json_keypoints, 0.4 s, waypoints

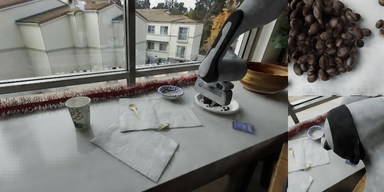R 408 -294 21, 0 1 -100, -95 32 0, 27. Camera 169 423 405, 62 -63 -46, -70 -71 2
{"arm": {"points": [408.3, -295.3, 141.3, 430.6, -301.9, 21.2, 386.0, -286.8, 21.4]}}

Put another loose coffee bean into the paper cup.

{"arm": {"points": [410.1, -296.2, 132.2, 432.9, -304.2, 12.2, 386.6, -288.5, 12.3]}}
